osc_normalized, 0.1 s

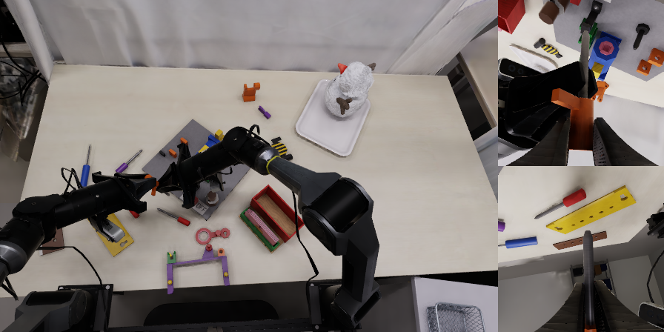R 258 124 151, -22 79 -57, -98 -15 16, 6. L 254 154 189, 53 -66 -52, 55 74 -38, 16. Camera -3 0 859, 41 -11 -91, -2 -99 11

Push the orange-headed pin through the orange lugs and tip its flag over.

[0.000, 0.000, 0.000, 0.000, 0.000, 0.000, 1.00, -0.005, -0.004, 0.005, -0.013, 0.002, -0.007, 1.00]
